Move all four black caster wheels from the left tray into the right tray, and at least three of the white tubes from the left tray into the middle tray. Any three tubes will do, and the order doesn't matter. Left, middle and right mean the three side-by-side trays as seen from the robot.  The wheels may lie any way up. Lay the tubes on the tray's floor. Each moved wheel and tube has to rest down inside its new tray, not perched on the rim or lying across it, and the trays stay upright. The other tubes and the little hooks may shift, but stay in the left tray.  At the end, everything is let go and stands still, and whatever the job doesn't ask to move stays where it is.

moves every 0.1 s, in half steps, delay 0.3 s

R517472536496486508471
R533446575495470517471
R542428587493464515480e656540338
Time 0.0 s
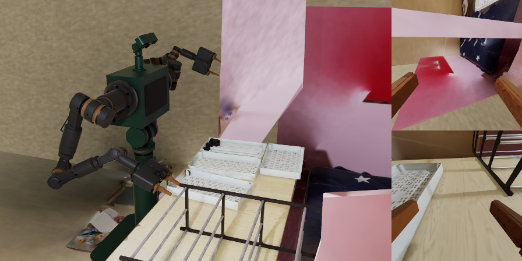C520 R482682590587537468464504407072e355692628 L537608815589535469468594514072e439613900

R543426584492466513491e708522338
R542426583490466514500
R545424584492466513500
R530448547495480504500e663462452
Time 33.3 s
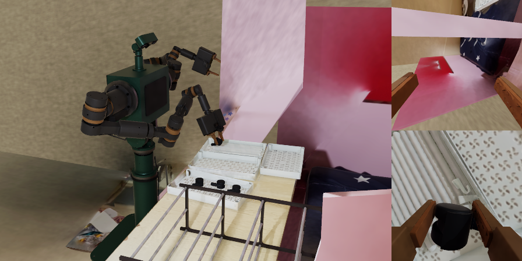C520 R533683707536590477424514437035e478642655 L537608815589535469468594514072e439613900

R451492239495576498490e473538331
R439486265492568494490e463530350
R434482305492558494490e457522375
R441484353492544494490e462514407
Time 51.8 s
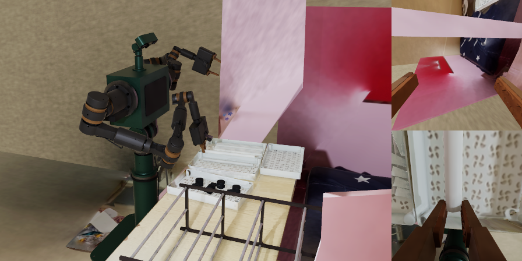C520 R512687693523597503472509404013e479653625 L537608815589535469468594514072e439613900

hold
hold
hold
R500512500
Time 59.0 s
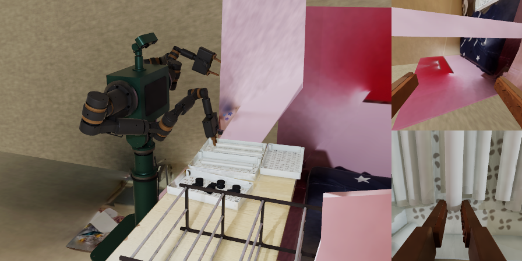C520 R526692734521598498473504404013e469642674 L537608815589535469468594514072e439613900

R495502504
hold
hold
hold
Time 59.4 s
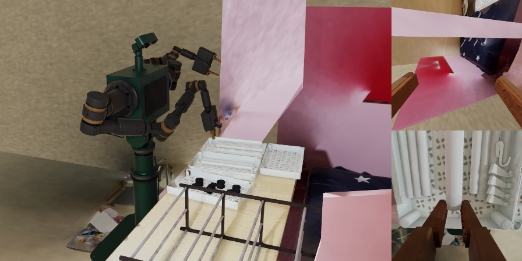C520 R526683729522598498472504404013e472642670 L537608815589535469468594514072e439613900

R501500496e502502495
R503498484502500499490e510506480
R506496468504502499490e517512460
R506498451504504499490e523518441
R500500436504504499490e524522425
R494502424504504499490e523526409
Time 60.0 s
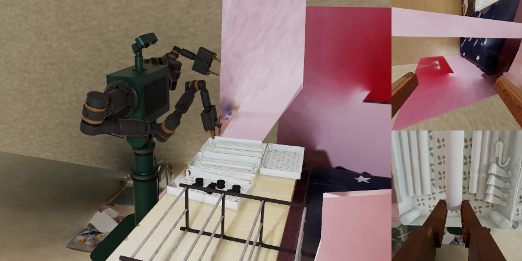C520 R525683728522598499473506404013e473643667 L537608815589535469468594514072e439613900

R486506414e521526399
R476510404e515526393
R464514400e508526391
R456516401498500501490e501522391
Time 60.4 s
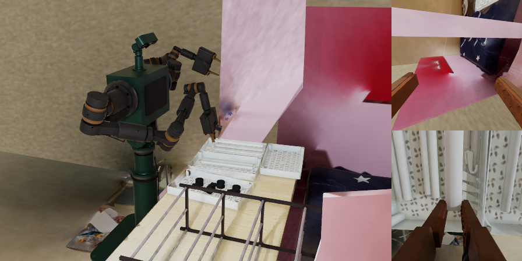C520 R524682714523597502471509405013e478648651 L537608815589535469468594514072e439613900

R451518405496498501490e496518400
R452518413496498501490e492514412
R454516425496498501490e489512427
R463512443496500501490e489508446
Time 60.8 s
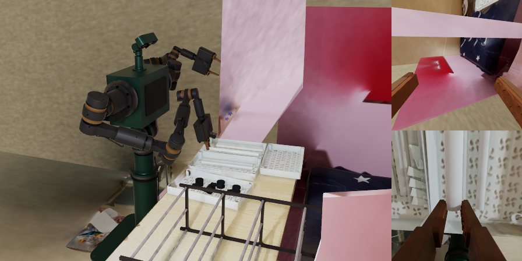C520 R516685694522597501471508405013e479652630 L537608815589535469468594514072e439613900

R478508468e494502470
R493502487e499500490
hold
hold
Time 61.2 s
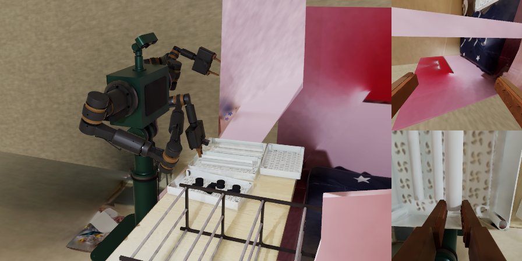C520 R507688680522598499472505404013e477655616 L537608815589535469468594514072e439613900

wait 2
R502512499498498501490
R504524499
R501524497e478542516
R501524497e474550522
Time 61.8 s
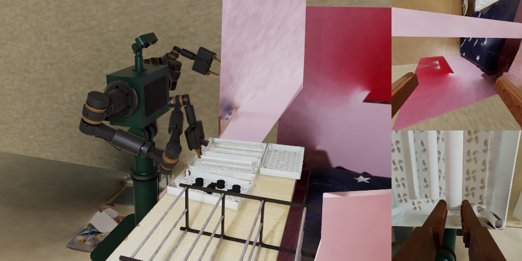C520 R507688680521598499472505404013e477655615 L537608815589535469468594514072e439613900

R499526503
R502524499
R500522500
R500520500e482530515
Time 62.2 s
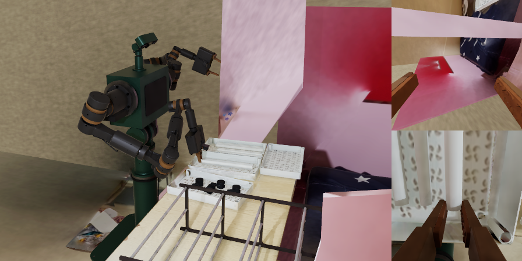C520 R507694679521598498472504404013e473662616 L537608815589535469468594514072e439613900

R500518500e479532518
R497512503
R498504501501500502514
R500500500500500500512
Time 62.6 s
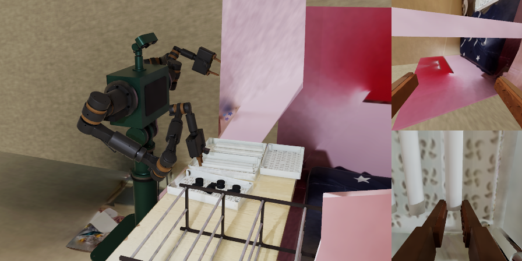C520 R508698678521598497472503404013e471666617 L537608815589535469468594514072e439613900

R500500500500500500508
hold
hold
hold
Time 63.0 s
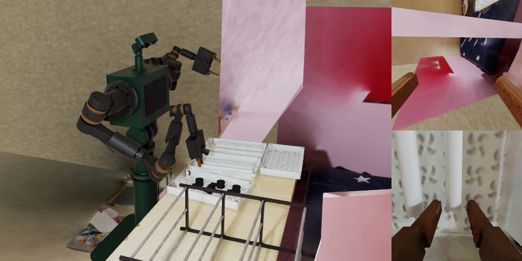C520 R508699678521598498472504404025e470667618 L537608815589535469468594514072e439613900

R501470502
R500440500
R503458501e510492522
R501488502e499504515
hold
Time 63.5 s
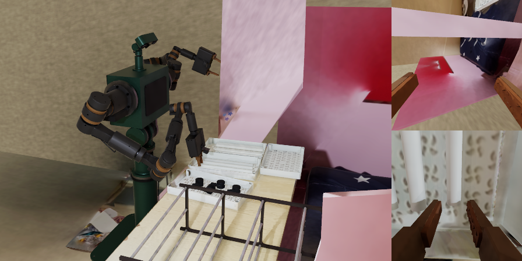C520 R507695678520598497472503404024e470666619 L537608815589535469468594514072e439613900

hold
hold
R502464499
R500430500
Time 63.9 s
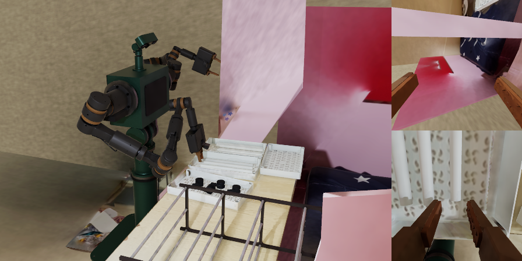C520 R508691678521598498472504404024e471665621 L537608815589535469468594514072e439613900

R498410505499500498540
R494406506499500498540e521470558
R492404507502498499539e515472567
R487406511503498501527
R494444506502500499516
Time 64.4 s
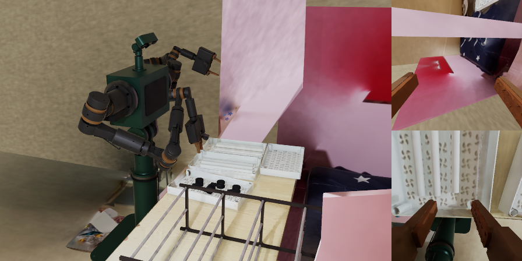C520 R507680678520598497472503404034e476659624 L537608815589535469468594514072e439613900

R499484504
hold
hold
hold
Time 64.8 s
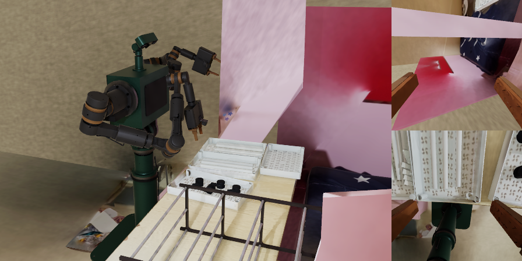C520 R505662680521598498473504404072e479653635 L537608815589535469468594514072e439613900

hold
hold
hold
hold
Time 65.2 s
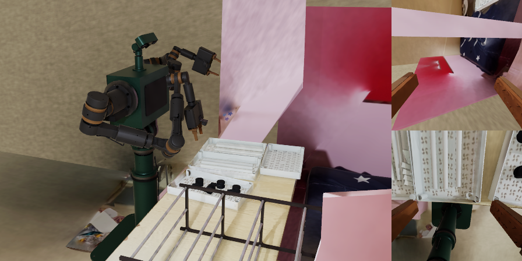C520 R505662680521598498473504404072e479653635 L537608815589535469468594514072e439613900

hold
hold
hold
hold
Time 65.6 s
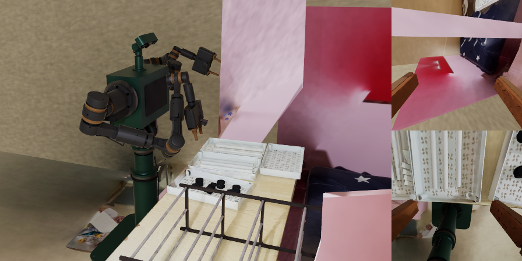C520 R505662680521598498473504404072e479653635 L537608815589535469468594514072e439613900

hold
hold
hold
hold
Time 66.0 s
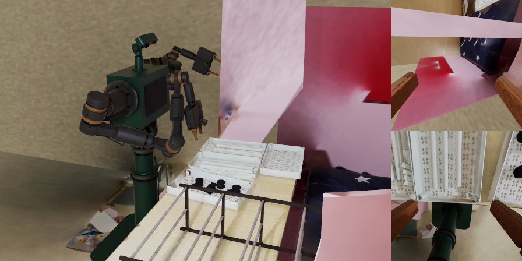C520 R505662680521598498473504404072e479653635 L537608815589535469468594514072e439613900

done
